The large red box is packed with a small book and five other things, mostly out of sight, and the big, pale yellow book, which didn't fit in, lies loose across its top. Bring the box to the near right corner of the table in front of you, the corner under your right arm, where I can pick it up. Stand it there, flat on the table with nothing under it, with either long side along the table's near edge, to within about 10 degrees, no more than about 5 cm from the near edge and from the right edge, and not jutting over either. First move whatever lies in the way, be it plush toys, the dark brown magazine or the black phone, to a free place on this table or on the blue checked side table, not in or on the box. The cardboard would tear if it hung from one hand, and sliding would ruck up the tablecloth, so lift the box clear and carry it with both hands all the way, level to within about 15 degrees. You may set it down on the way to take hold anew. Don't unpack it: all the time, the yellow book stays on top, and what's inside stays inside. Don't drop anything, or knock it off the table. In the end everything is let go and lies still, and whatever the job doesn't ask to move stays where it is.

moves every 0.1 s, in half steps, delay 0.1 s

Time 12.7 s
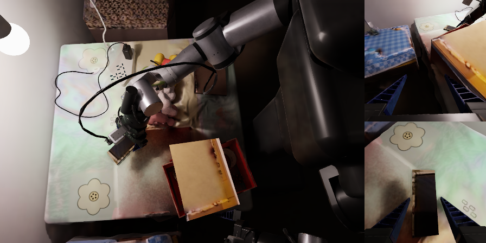C574 R444741297460582458428500569082e524654354 L524716221421559516521500598104e631632202

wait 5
R504480506
R509458513
R517444517
R525440517
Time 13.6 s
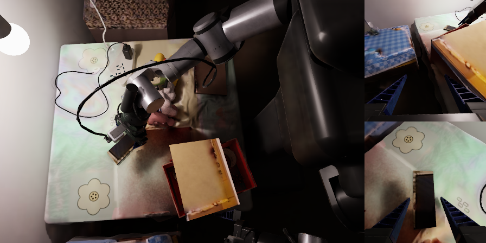C574 R446735299460582459428500570082e525655359 L524716221421559516521500598104e631632202

R523440517
R533446520500512498495 L490488493502496496500
R541450524500524494495 L481478487506494492500
R543460520498522494500 L475472487504494494500
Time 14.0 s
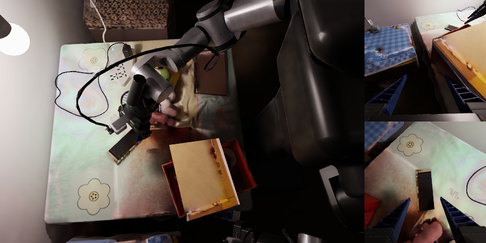C574 R452723303459583462433501574080e527656370 L523715220422561516518498598104e630632201

R549454527500526494493 L459454476509488488495
R564448538501532490493 L442432467515480481495
R560454533500530492491 L436426468513484483493
R552468533500526494494 L445438477511486485500
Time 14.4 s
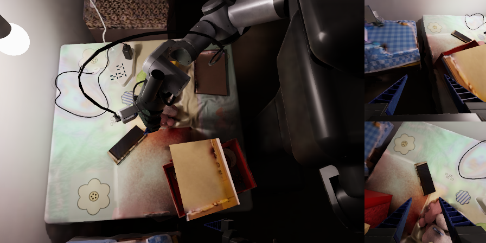C574 R463714310457586472450504587071e531658377 L515706214428568513506488599099e623628194

R549476529500522494500 L453448477509488486500
R550480535500524492493 L450452495511486487500
R556484539500528492493 L452462505513484483500
R546490535500524494500 L457468512511488487500
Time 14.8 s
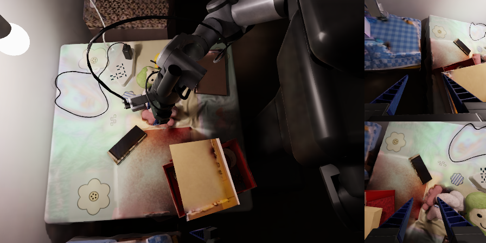C574 R473709317457588480468506595063e535660380 L506696212436576512493478597096e609623185

R548496535500522494493 L461476526509488486493
R554500543502526492494e516500529 L463486548511484483493
R550504541502522492500e510492533 L467488552511488485500
R546504537502518494493 L471492555509490486500
